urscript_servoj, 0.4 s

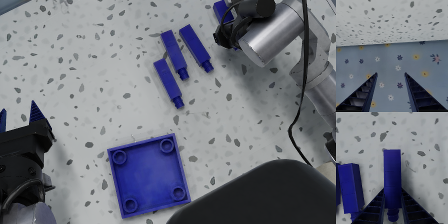R joints -18 -27 5 -103 -21 84 -69, 421 -290 41, 43 -3 -90, -10 -100 -1, 30. L joints -5 5 9 -138 20 82 -82, 429 203 213, 75 -18 -64, 21 98 -3, 56. Camera 176 13 1012, 14 -8 -99, -47 -88 0
servoj([-0.3166, -0.4677, 0.0918, -1.7913, -0.3588, 1.4695, -1.2001]) # right
rq_move(182) # right
servoj([-0.0841, 0.0857, 0.1568, -2.4157, 0.3490, 1.4278, -1.4244]) # left
rq_move(116) # left

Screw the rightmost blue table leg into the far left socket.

servoj([-0.2517, -0.5165, 0.0532, -2.0007, -0.4758, 1.5167, -1.2733]) # right
rq_move(255) # right
servoj([-0.1905, 0.2281, 0.1704, -2.3775, 0.5318, 1.5932, -1.5748]) # left
rq_move(118) # left
